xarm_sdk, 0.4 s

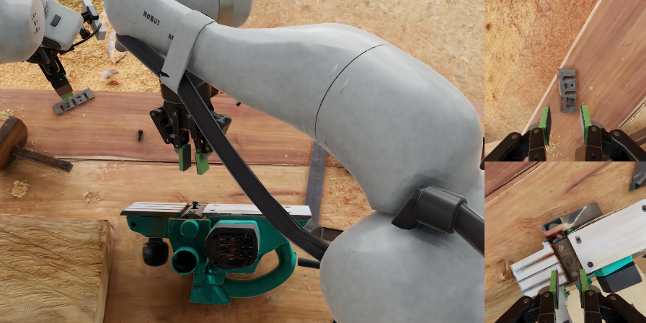R 489 71 144, -62 -8 -78, -31 -89 34, 27. L 682 348 63, -1 1 -100, -85 -53 0, 40. Camera 174 -15 865, 41 1 -91, 4 -100 0
right.set_servo_cartesian([489.5, 70.6, 144.3, 156.6, 31.5, -32.3])
right.set_gripper_position(261)
left.set_servo_cartesian([681.7, 347.9, 62.5, 180.0, 0.7, -57.9])
left.set_gripper_position(389)

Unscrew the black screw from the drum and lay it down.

right.set_servo_cartesian([476.0, 74.4, 136.7, 156.0, 31.9, -34.2])
right.set_gripper_position(251)
left.set_servo_cartesian([683.8, 346.1, 63.6, 179.6, 0.1, -58.1])
left.set_gripper_position(391)
